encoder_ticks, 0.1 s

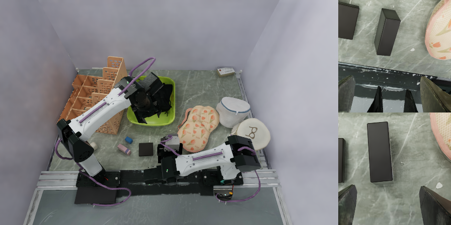R joints 97 93 64 -68 59 98, 99 -32 140, 86 3 -50, 3 -100 -2, 54. L joints -47 96 102 -80 -5 -69, 219 46 238, 26 -13 -96, 37 -90 22, 58. Camera -188 1 957, 52 -4 -85, -2 -100 4
3147,3110,2781,1276,2719,3168,54,1512,3135,3206,1133,1986,1259,58

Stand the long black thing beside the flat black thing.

3146,3111,2777,1275,2717,3166,55,1512,3135,3206,1133,1986,1259,58
